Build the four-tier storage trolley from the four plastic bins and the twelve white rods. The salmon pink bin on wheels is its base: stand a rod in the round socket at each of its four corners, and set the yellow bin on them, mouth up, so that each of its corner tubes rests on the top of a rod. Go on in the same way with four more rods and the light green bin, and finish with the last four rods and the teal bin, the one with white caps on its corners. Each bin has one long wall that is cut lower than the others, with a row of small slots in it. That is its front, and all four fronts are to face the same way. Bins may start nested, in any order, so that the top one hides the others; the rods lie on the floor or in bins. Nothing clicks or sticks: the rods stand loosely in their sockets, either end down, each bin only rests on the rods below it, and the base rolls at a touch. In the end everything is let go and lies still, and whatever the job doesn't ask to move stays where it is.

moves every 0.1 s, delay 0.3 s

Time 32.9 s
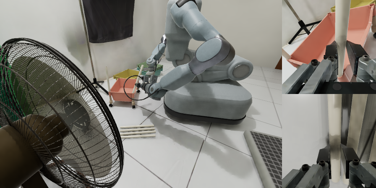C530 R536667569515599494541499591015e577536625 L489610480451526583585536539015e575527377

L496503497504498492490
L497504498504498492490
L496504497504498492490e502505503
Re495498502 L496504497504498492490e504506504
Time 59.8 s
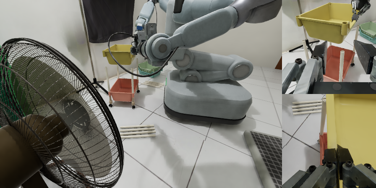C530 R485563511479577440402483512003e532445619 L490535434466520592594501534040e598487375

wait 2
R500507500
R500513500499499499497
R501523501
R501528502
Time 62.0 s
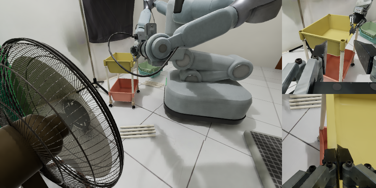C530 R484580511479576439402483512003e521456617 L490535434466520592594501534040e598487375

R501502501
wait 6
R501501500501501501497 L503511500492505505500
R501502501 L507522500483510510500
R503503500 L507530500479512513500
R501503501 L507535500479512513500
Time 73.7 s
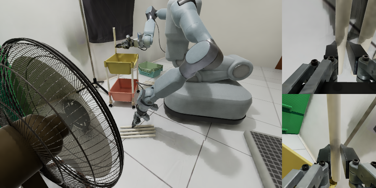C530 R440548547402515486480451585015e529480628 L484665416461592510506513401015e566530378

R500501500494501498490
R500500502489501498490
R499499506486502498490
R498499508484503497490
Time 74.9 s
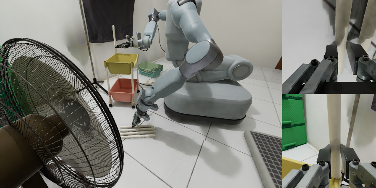C530 R439550552402516486484488598015e537484633 L484665416461592510506513401015e566530378

hold
hold
hold
R500505501498500500490 L498489501
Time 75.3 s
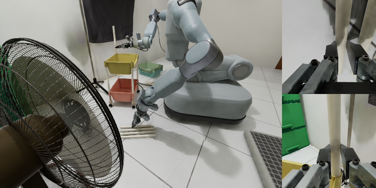C530 R439551554402517486485498599015e538485634 L484665416461592510506513401015e566530378

R500510502497500500490 L497477503
R500511502498501499514 L489461510502499499490
R500507500500500500505 L486451516505498498490
R500502499500500500523 L478442522511497496490
R500501501500500500518 L478439525515495492490
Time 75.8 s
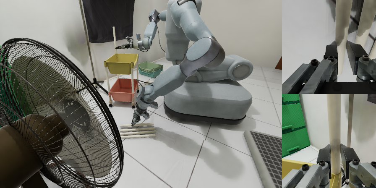C530 R439553554402516485485501599015e538486634 L483660416462592509507513401015e565526375

R503500500500500500513 L474437526515495492490
R505500500 L475438526514495492490
R514500507 L477440527514495492490e474467490
R523500512500501498500 L476440527514495493490e471463491
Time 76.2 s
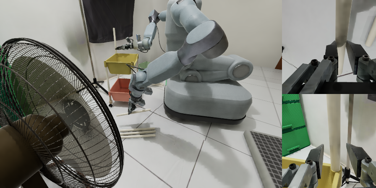C530 R439554554402516485485501599037e538487634 L476638425471593523516528405015e560514370

R533508525498502491500 L477440526512496493490
R540513532496503484500e570487521 L480441527512496492490
R544521541495505480500e587489518 L479440529513496492490
R545524539494505478500 L478441528513495493490e481482500
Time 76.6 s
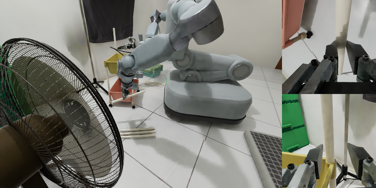C530 R445554558403518486486502599038e547486636 L468613436480590540529544415015e550502366

R545531538494505479500 L479442527512495492490e486499502
R544533533494504481500 L481443528512495491490
R546541528496504481500 L478441532514494491490
R545543524497504482500 L478442532515494490490
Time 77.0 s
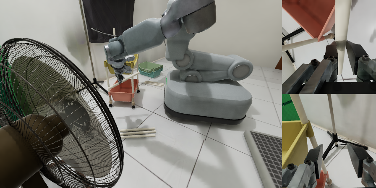C530 R463565574412546490494511599038e579482642 L462589449489582555541555427015e543496366

R546548519497503482495 L477443532516493489490
R546550517497503483495 L477443533516493488490
R547552513497504483495 L479448532517493487490
R549554510498504482500 L480452531518492487490
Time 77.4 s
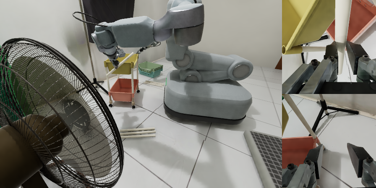C530 R482582585426567490503518598038e603485638 L455566462497571571556560443015e538507369

R549555507498503482500 L482463526517491485490
R548555506498503482500 L485470524517492485490e488508508
R549555505499503481500 L489487518512494489490e492503504
R549554505500503481500 L491501512507496493490
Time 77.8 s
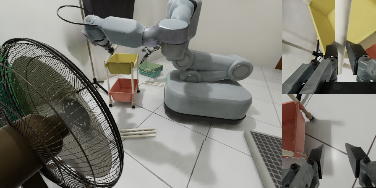C530 R501602589444582490513520597033e604485637 L448546475500551586574558465015e529517375

R550553504500503479495 L496503507504498497490
R552553505500503478495 L498501502
R549551505500504476500e416508497 Le499492496
R549551504500505474500e413515490 Le499490496
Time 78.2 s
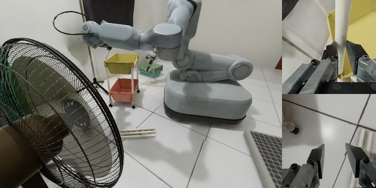C530 R521624590467594490523518596032e587484641 L444541482500538593583551479015e526520377

R538544505501504474500
R533540505501504474500
R516534504501503481500
R509530505502502487500e453522476
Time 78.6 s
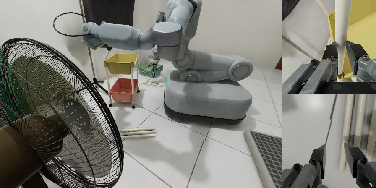C530 R541644590501599489536510593029e556488639 L444541482500537593583551480015e526518377

R504517504501501494500e469511483
R501506505 Le498493498
R503500504 Le499494498
hold
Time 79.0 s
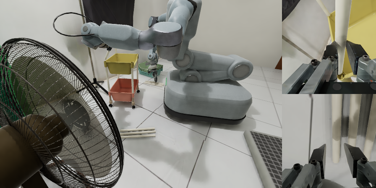C530 R548656590525596489541500591029e538497632 L444541482500537593583551480015e526518377

hold
hold
R500508499500501500500 L496505499
R499516499500503500500 L492509499
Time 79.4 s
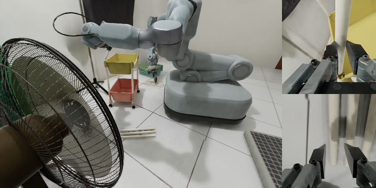C530 R548657591525596490541499591029e535498631 L444541482500537593583551480015e525517376

R499520500 L493509499
R498519501e482514486 L496506499
R498516501e480511485 L499505499
R500513503 L500505500
R502508504 L501504500e499493497
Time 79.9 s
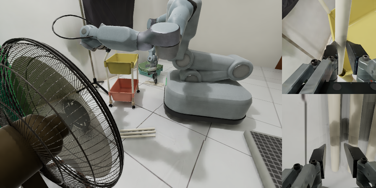C530 R548662590525596488544499590029e533502629 L442543482500537593583551480015e524519378

R501504501 L502504500500500498490e500491496
R499502501501500500477 L500502499499498493490
R500501500501500500477 L496500501499496489490
R500500501500500500485 L492498501500494487490
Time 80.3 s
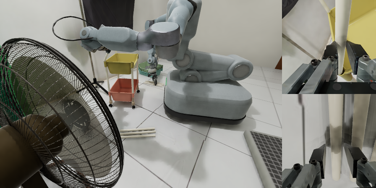C530 R548666591525596489543499590029e528505625 L442545482500537593584551480015e524518377

R501500501500500500492 L490498502500493484490
R501500501500500500492e494499496 L491500501500495486490
R500500501500500500492e493499495 L492501501500496490490
L492502500500496491490
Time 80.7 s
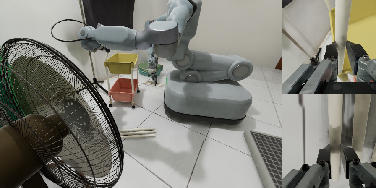C530 R548667590525596489543499590015e527506624 L440544482500537593592536486015e522517378

L492502500500496490490
L492502500500496490490e493495502
L493503500499496491490e493494501
L492504499499497492490
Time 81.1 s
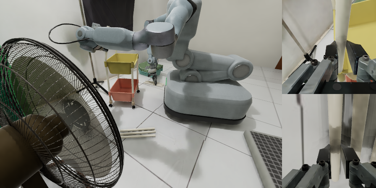C530 R548667591525596489543499590015e526505623 L437544483500537593597521492015e520518380

L492503500500497492490
L494502500500497494490
L497501499
hold
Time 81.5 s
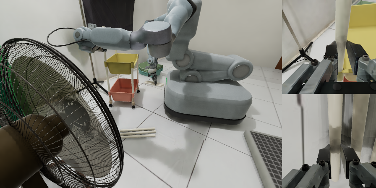C530 R548667591525596489543499590015e526505623 L434545483500538593600509496015e517518381

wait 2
R497489499 L498505500500499498490
R495477499 L497511500500499497490
R488461496498497504490 L498510500500499498514
R484451494495493508490 L500507500500500499506
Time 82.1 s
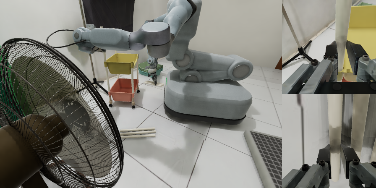C530 R548666591525596489543499590015e526504624 L433546483500538593600505498015e516518381

R477443490492491512490 L500504499500500500524
R473439487489489515490 L501503499500500500518
R471438486489489515490e551449522 L501501497500500500514e500492496
R472439485490490514490e556455519 L500500495e500491495
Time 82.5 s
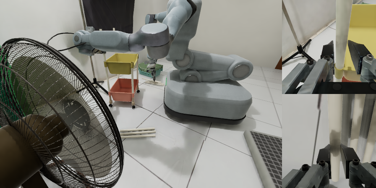C530 R541650590518597487536506593015e531490629 L432548483500538593600502499024e516519382

R469439483490491514490 L502502485
R469439482490491514490 L505505476499499499500
R469440482490491514490 L514518467493493495500
R470440482490491514490e539469498 L521527465488489492500
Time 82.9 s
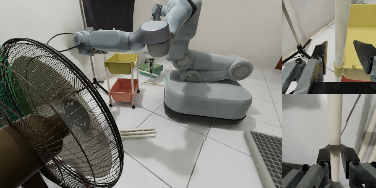C530 R531629587502597476520523595015e547471636 L432549482500537593600502499040e516517381

R470441482490491514490e534471495 L533536467485487489500
R470441480489491514490 L539541470484485488500
R470442480490491515490 L546547471484485488500
R469442481490491516490 L550548473485486488500
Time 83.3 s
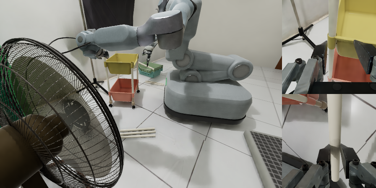C530 R516602578486590459498541591015e564455636 L437556468492548587599495512040e526507373

R471443479489490516490 L553549474486486487500
R470443479488490517490e523500501 L553547475486485488500
R469445479487490519490e523512506 L553547475487485488495
R468447478486490520490 L554546476488485488495
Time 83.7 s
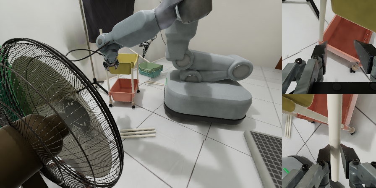C530 R504578570474578443476552582015e572446633 L452574454481568571591486538040e539486366

R471453480487490520490 L553546475488484488495
R472458481487490520490 L552546476489484488500
R476467483486490520490e510558517 L550547476490483487500
R478472485486491520490e500555514 L548547474490482487500
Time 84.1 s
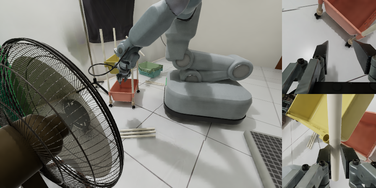C530 R492556560466556425449556565015e580451635 L469593442477583551577483562036e543471366

R482487490491495513490 L544549474490482487500e491515499
R487500492496498506490 L543551473490482487500
R495504495 L536552471490481487500
R499503499 L532552470490480486500
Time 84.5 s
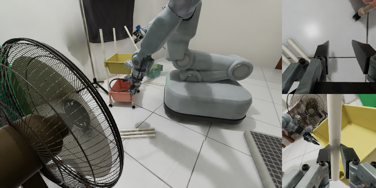C530 R483542553465531412427550547015e581468640 L487612431481593532554483582035e542472366

L526551471490480486500
L522550472490481486500
L516546476490481486500
L511542479491481486500
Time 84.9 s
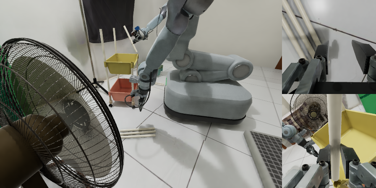C530 R481543551465528411425548545015e575467640 L501632420493599515526488596035e539485366

L502533486494486491500
L499528488495491495500
L498515493497496497500
L498505497
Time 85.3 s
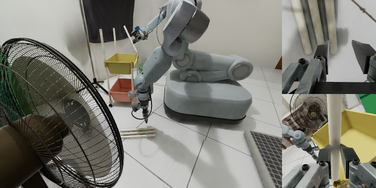C530 R481543551465528411425548545015e575467640 L509650412512599503498497600035e539503368

L497500498
hold
hold
R505503499 L495508500500500501495
